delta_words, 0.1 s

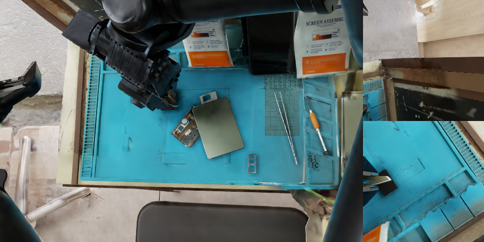R -187 669 180, -5 100 0, 58 3 81, 14. L -423 577 229, 11 57 81, 99 1 -14, 107. Camera 726, -22 96 19, 97 23 0

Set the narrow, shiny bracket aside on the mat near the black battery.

R left 8 down 3 away 2 cw 9 tipright 1 close 14
